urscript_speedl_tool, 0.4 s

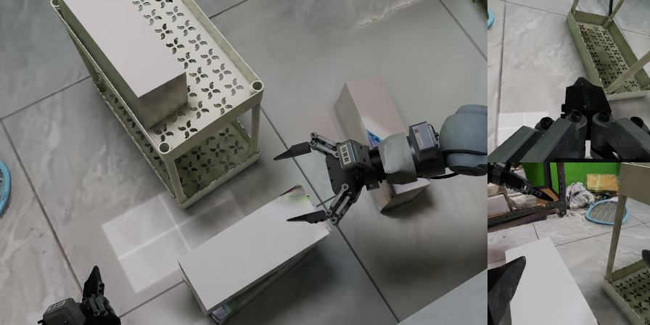R 58 905 281, -94 29 -16, -18 -2 98, 100. L -235 967 164, -9 47 88, 88 -38 29, 0. Camera 1185, 0 94 34, 100 0 0

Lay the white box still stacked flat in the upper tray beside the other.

speedl(in_tool([-0.088, -0.004, -0.071, 0.23, -0.20, -0.14]), a=5) # right
rq_move(0) # right
speedl(in_tool([0.000, 0.000, 0.000, 0.00, 0.00, 0.00]), a=5) # left
rq_move(255) # left
